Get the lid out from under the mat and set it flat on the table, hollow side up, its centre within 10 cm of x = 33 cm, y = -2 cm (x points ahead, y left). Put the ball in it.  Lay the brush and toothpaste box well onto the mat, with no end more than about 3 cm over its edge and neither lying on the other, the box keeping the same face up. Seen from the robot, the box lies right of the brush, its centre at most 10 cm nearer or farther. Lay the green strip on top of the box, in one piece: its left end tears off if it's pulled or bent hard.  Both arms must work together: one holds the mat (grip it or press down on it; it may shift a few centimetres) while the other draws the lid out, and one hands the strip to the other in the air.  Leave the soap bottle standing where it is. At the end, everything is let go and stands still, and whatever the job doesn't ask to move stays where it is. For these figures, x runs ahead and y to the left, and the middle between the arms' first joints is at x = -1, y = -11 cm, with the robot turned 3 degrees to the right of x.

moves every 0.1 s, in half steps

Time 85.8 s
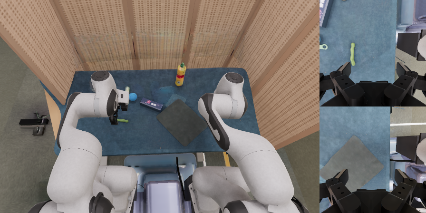C561 R576725357499600497500497400085e576639241 L449726356501600496503496400085e451639241

R477514515500502500481 L494520510500500494460
R457528530500506500481 L487540519500502490460
R419550554500512500485 L477572533501504482460
R393572571498514500494 L470600543499506474469
R374586584498518500500 L466622549499506470478
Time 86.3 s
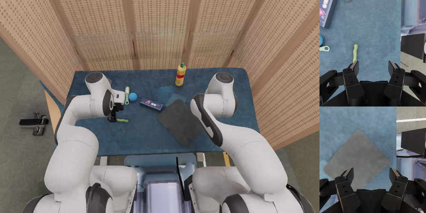C561 R566730364499600500496500400066e575636249 L446733361510600498502498400051e449636248

R368594592496518500500 L464630554497506470487
R366594596496520500500 L463634556497508470495
R363594600494520502500 L465632561497508470500
R361594602494522502500 L463630564499508470500
R361594602496522502500 L459628568499508472500
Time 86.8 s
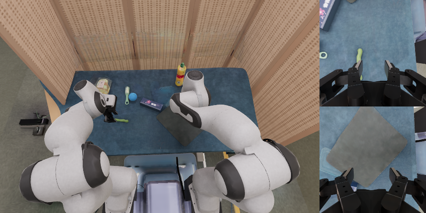C561 R542745379500600501485501401066e571631275 L439755369531595498499499400042e444632272

R363596604496522502500 L455630572499510474500
R365598604496520500500 L451632574499510474500
R365598606496520500500 L453626570499510478500
R365600608498520500500 L455620564499510480500
R363600608498520500500 L468596549497510482500
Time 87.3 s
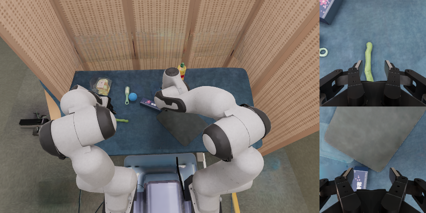C561 R520759394499600500475500403066e566636302 L433774378544590499496501400042e444635302

R363602608498520500500 L476570537497508486500
R371596602498518500500 L487542525498506490500
R384590597500518498500 L495520518498504492500
R414572580500514498500 L501508512500504492500
R439556561500512496500 L504502508500504492500
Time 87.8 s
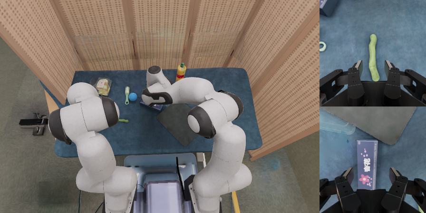C561 R496774409498600500465499406066e557650326 L429782382548588496494499400042e444641315

R468536543500508496500 L504504504500502494500
R489520528500506494500 L504506502500502494500
R499510516498504494500 L504508500
R504506510498502494500 L502506500
R504506506 L502504502
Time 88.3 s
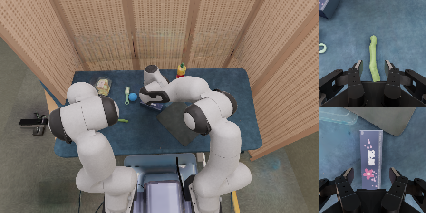C561 R492776413498600500463500407066e554655330 L430782383550587496493500400042e443642316

R504508504
R502510502
R500508502
R500506502
hold
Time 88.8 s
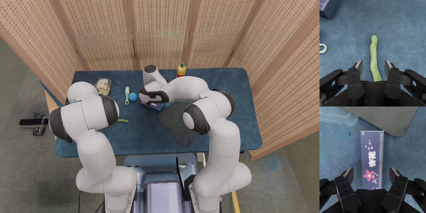C561 R493778414500600500462500407066e554656331 L430783383550587496493500400042e443642316

hold
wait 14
R500512498 L506510498
R500526496 L512522497
R498548496 L520538497
R498566498 L526554497
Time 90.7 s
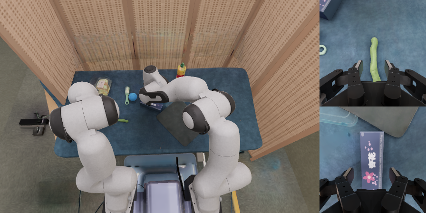C561 R493779413501600499463499407066e553656331 L431783383551586497494500400042e443642317

R494574502 L524562499
R494574504 L518566499500500506500
R492560506 L512558501502500506500
R492546508 L506548500502502506500
R492532510 L502536502502502506500
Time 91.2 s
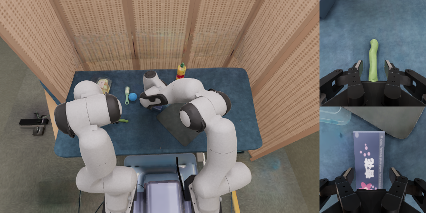C561 R493790412502600498463499407066e552661335 L436791382552585496495499400042e444645321

R491522512504500504500 L498528502502502506500
R491516514506500504500 L496522504502502506500
R493512514 L496518504502502506500
R493512512 L496518504502502506500
R494512510 L496518504502502506500
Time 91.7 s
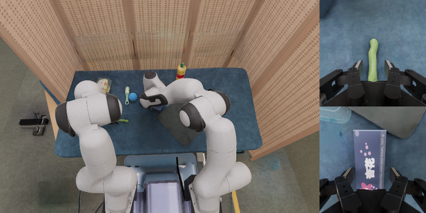C561 R493791412501600499463499407066e551661335 L437792382552585496495499400042e445646322

R494512510 L496518504502502506500
R496512506 L496516502
R498510504 L498512502
R498506502 L498508502
hold
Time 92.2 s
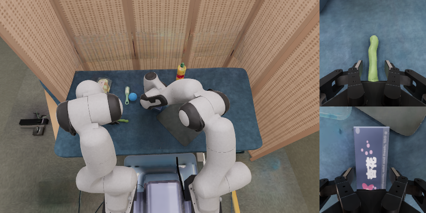C561 R492793413500600500463500407066e551662336 L436794382550587496494499400042e445646323

hold
R500496502 L500498504
R500496502 L500496504
R500496502 L500498504
R500496502
R500496500
hold
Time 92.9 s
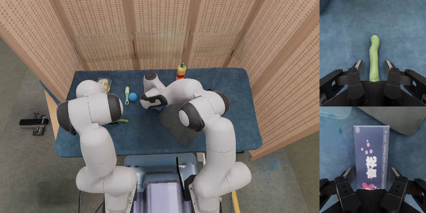C561 R492793413499600500463500407066e551663336 L436794383550587497494500400042e445647324

hold
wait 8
R502498500498500498460 L500498498500500500460
R502498498498500498460 L500498498500500500460
R502498498498500498460 L500498498500500500461
R502500498498500500460 L500498498500500500470
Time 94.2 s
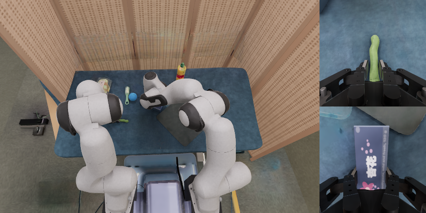C561 R492792413500600500463500407044e551662336 L436794383550587497494500400019e445647323

R502502500500500500460 L502500498500500500479
R502502500500500500460 L502500498500500500484
R502502500500500500460 L502500498500500500485
R502502500500500500460 L502500498500500500485
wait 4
R502484498 L500484498
R502464498 L500470498
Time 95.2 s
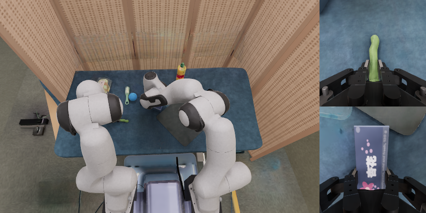C561 R492792413500600500463500407043e551662336 L436794383550587497494500400015e445646323

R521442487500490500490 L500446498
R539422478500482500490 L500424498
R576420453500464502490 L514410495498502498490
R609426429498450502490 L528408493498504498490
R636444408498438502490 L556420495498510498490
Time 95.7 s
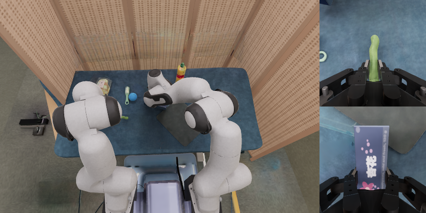C561 R500783412502600500475501403043e556655331 L436785385550587497493501400015e445643318

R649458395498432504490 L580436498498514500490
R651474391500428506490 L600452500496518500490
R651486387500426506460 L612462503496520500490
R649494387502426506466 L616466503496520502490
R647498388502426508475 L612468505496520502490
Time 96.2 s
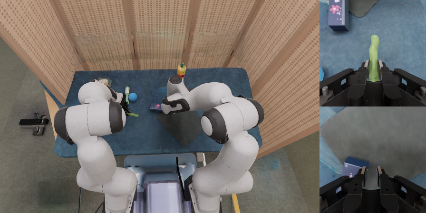C561 R529780396503600498520498402019e568642317 L455778387550586492482501402015e450639312

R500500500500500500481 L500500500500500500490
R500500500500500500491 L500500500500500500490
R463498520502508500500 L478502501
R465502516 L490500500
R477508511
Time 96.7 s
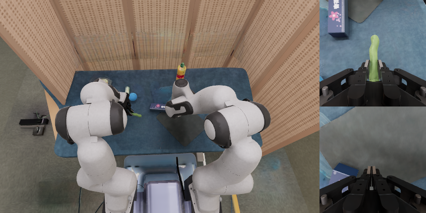C561 R536779391503600498529498404001e570639312 L460777387550586490480500402015e451639312

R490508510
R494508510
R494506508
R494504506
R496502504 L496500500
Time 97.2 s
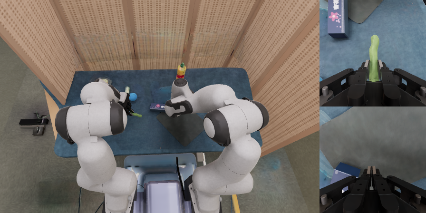C561 R535780392503600498528497404001e570640314 L461777387550586490480500402015e451639312

L494500500
L494500500
L496500500
hold
hold
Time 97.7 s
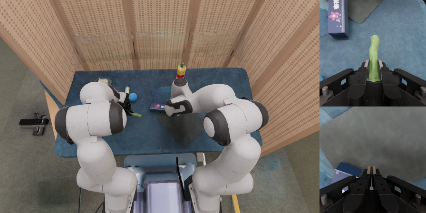C561 R535781393503600498528497404001e570640315 L460777387551586490480501402015e450639312

hold
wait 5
R496486502500502500540
R488474507500504500540
R461466522502514502540
R438462535502520502540
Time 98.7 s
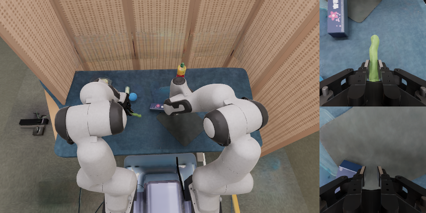C561 R533778394503600498525498403026e569641315 L460777387550586490479501402015e450639312

R410472550502530504540
R387484559502534504536
R381502563500536506527
R387514563498534506518
R415522554498526504510
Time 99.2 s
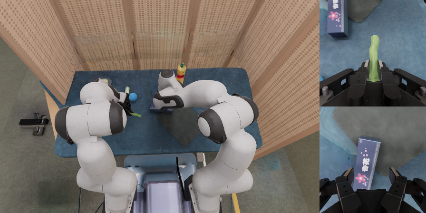C561 R514772403500600500505500400065e565643319 L460777387550586490479501402015e450639312

R444524546498520502500
R471522533498512500500
R487518523498506500500
R495514516
R497510512
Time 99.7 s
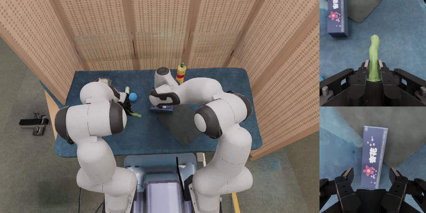C561 R509774407499600499498499400066e563647324 L460777387550586490479501402015e450639312

R496508508
R496508506
R494508504
R496508504
R496506502
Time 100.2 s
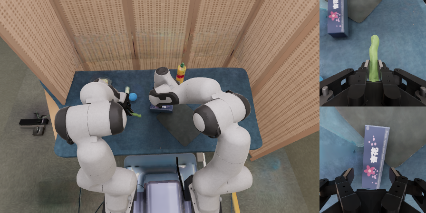C561 R508775408500600499498499400066e562648325 L460777387550586490479501402015e450639311

hold
hold
hold
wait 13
R506506494502508500500
R512514491502516500500
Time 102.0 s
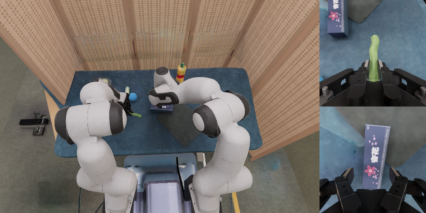C561 R508776408500600499496499400066e562648325 L460777387550586490480501402015e450639311

R517528489502518500500
R517540487502518500500
R512548491504512500500
R504554494504506500500
R500556498
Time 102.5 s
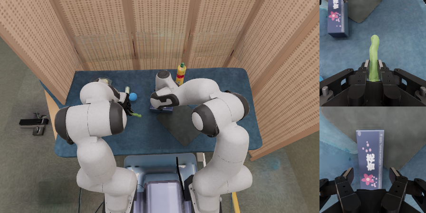C561 R511781406500600499487499401066e561649326 L460777387550586490480501402015e450639311

R498556502
R500548506
R500542506
R500532508
R500524508
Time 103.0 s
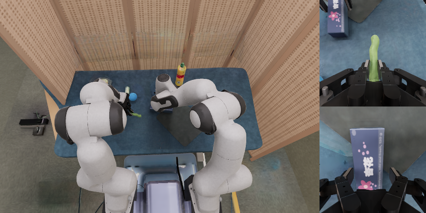C561 R511788405500600498486498401066e560652329 L460777387550586490480501402015e450639311

R500518510
R500514510
R500512510
R500512510
R500512510
R498512506
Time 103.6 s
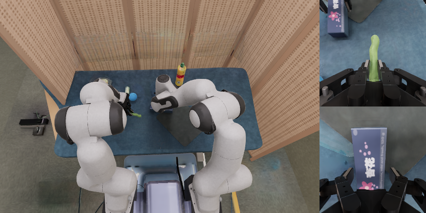C561 R511789406500600500487500401066e560652329 L460777387550586490480501402015e450639311

R498508504
R498504502
hold
hold
hold
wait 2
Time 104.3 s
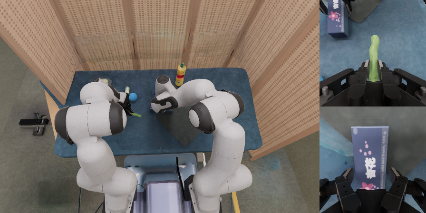C561 R511790406500600500487500401066e560653330 L460777387550586490480501402015e450639311

R500498502500500500460
R502498500500500500460
R502498500500500500460
R502500498498500500460
R502500498498500500460
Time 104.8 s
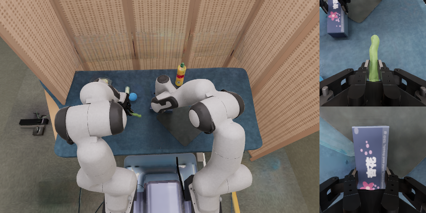C561 R511790406500600501487501401043e560653330 L460777387550586490480501402015e450639311

R502502498498500500460
R502502498498500500460
R502502498498500500460
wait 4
R502484496
R502466496
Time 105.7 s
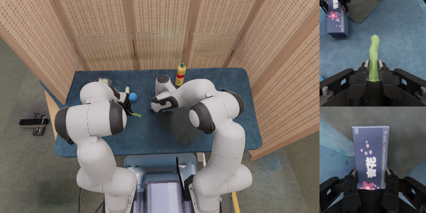C561 R511789406500600501487501401043e560653330 L460777387550586490480501402015e450639311

R519442487500492502490
R531420477500484502490
R564414453500468502490 L514496503500502500490
R593416430502454502490 L526494505500506500490
R622436405502442502490 L548488508500508500490
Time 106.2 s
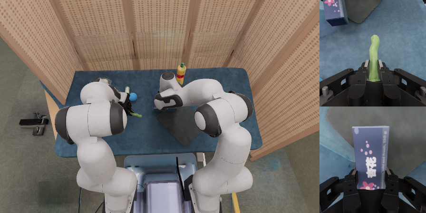C561 R519781404500600499503499400043e565647323 L461777387550586490478501402015e451639311

R639454390502436502490 L565484513500512500490
R645474384504432502490 L577482517500514500490
R643488384506432502490 L583480520500514500490
R639498388508432502490 L581480520498514500490
R635502392508432502490 L581480520498514500490
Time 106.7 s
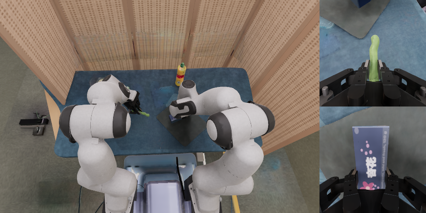C561 R546781387500600496544497410043e572638309 L476774389548587486470501405015e454639311

R616508407508440502490 L579480520498514500490
R600514420510448500490 L579480520498516500490
R566524447510464500490 L579482520496516498490
R540532466510476500490 L581482518496516498490
R519532481508486500490 L575486517494514498490
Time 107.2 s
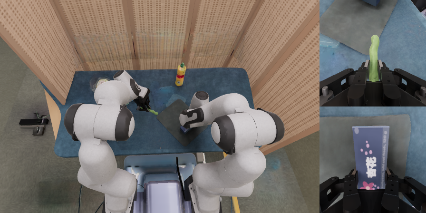C561 R561786375500600497564498424043e575636304 L489770391546587483462502408015e457639310

R508530492508490500490 L569492517494514498490
R504524498506494500490 L553498514494512498490
R502518502506496500490 L540502512494508498490
R500510502506498500490 L522506509492506498490
R500504504506498500490 L512506507492504498490
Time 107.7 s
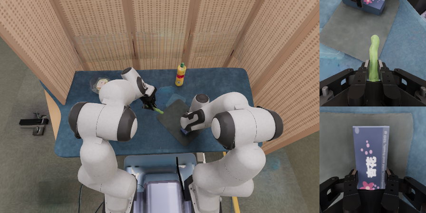C561 R562790374500600497567498426043e576637308 L498767393544588481456502410015e460639311

R500502504506500500490 L508506506492502498490
R500502504506500500490 L506506506494502498490
R500502504506500500490 L506506504494502498490
R500502504506500500490 L506506504494502498490
R500502504506500500490 L506506506494502498490
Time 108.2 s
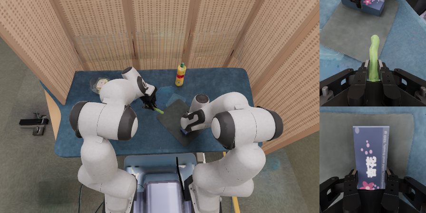C561 R562790374500600498568499427043e576637308 L499768393544587479456501410015e460640312

R500500502 L502506506
L500504504
hold
hold
L502496498
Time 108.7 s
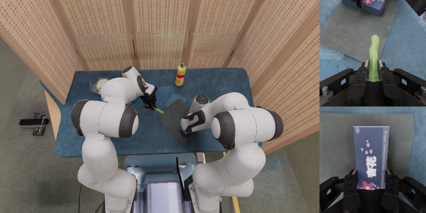C561 R562790374500600500568500426043e576637308 L499769394545586477456499410015e460641314

L502496498
L500496498
L500496498
L498496498
L498498498
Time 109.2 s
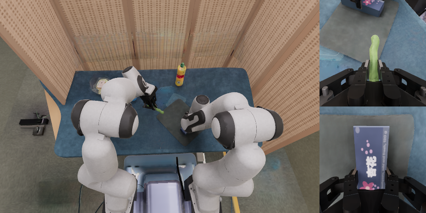C561 R562790375500600501567501426043e576637308 L499769394545586477455499410015e460641314

R498500496 L498496498
R498500496 L498496498
L500498498
L500498498
L500498496
L500498496
L500498496
L500500496
L500500496
L498502496
L498502496
hold
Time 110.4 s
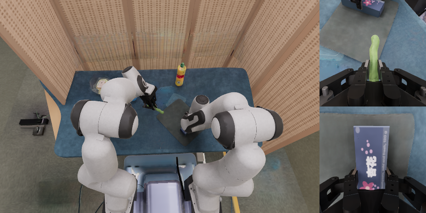C561 R562790375500600501567501426043e576637308 L499768394545586477456499410015e460641314

hold
hold
hold
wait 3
R500498500500500500523
R500498500500500500523
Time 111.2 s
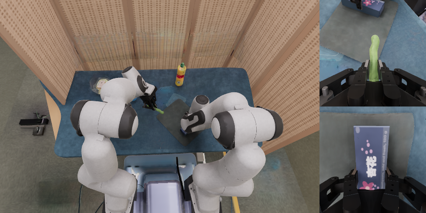C561 R562790374500600500567500426047e576637308 L499768393545586477456499410015e460641314

R500498502500500500523
R500498502502500500516
R500498502502500500508
hold
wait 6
R500480500
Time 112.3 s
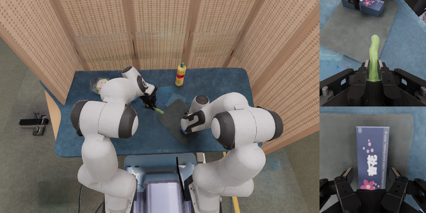C561 R562790374500600500567500426066e576637308 L499768393545586477456499410015e460641314

R500460500
R488434499500512502480
R476416497498522506480
R450410500496544510483
R428414503495562514492
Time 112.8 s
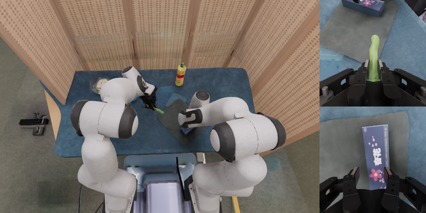C561 R558779376497600502556503417046e572634297 L499768393545586477456499410015e460641314

R402424508495580518500
R383434511495592522500
R375440512495600524500
R373444514493602526500
R375446516493602526500
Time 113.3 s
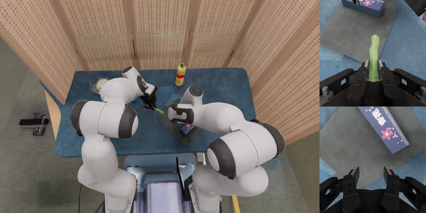C561 R540768379489599507505507400046e568632288 L499768394545586477456499410015e460641314

R375446518493602526500
R383458523493588524500
R389472525495576522500
R404498532495552518500
R414522536495534514500
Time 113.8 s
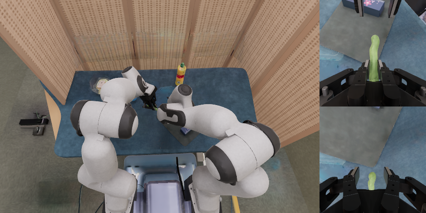C561 R520760382482597514454504412046e566632285 L499768394545586477456500410015e460641314

R428542541494518510500
R434552543494510508500
R444550538494506508500
R453544532494504508500
R463532526496502506500
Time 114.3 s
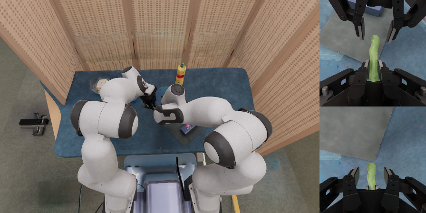C561 R511765386481597515447503415046e566634298 L499768394545586477456500410015e460641314

R471524521496502506500
R479516517
R485512515
R487510513
R487510513
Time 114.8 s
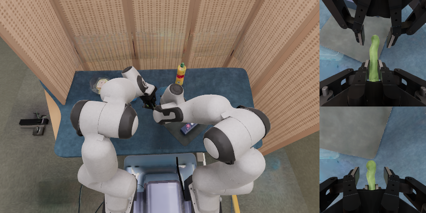C561 R509767387480597514447502415046e566635301 L499768394545586477456500410015e460641314

R489510512
R490510510
R492510508
R496506504
hold
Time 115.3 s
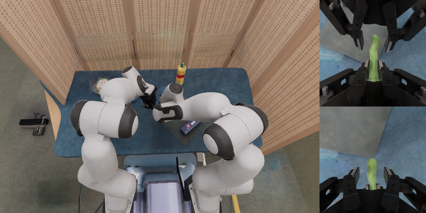C561 R508768389479597513446500416046e566636304 L499768394545586477456500410015e460641314

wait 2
R502496498
R502496498
R502496498
R502496498
R502496498
R502496498
R502496498
R502496498
R502498498
hold
R502500496
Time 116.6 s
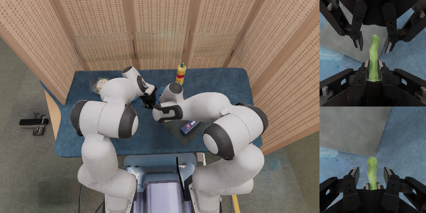C561 R508768389479597513447500415046e566636304 L499768394545586477455500410015e460641314

R502500496
R502502496
R502502496
R502502496500500498460
R502502496500500498460
R502500498500500500460
R504500498500500500467
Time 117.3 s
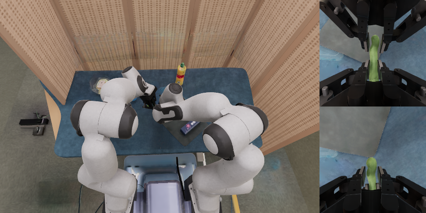C561 R508768389479597513447500415024e566636304 L499768394545586477455500410015e460641314

R504500500500500500476
R502500500500500500483
R502500500500500500483
R502500500500500500484
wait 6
L500500500500500500540
L500500500500500500540
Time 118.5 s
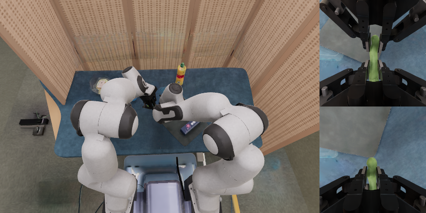C561 R508768389479597513446500416017e566636304 L499768394545586477455500411016e460641314

L500500500500500500540
L500498500500500500534
R494498500 L502498500500500500525
R492498500 L502498500500500500517
R492498500 L502498500500500500509
